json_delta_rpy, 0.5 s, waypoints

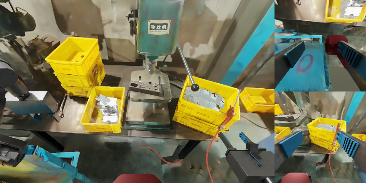R 270 -387 362, 94 1 -33, 1 -100 -1, 74. L 350 394 366, 1 0 -100, 2 -100 0, 74. Base. Camera 58 1 882, 66 0 -75, 0 -100 0

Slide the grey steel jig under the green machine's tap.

{"base": {"forward": 17.5, "left": -17.3, "turn_left": -1.6}}
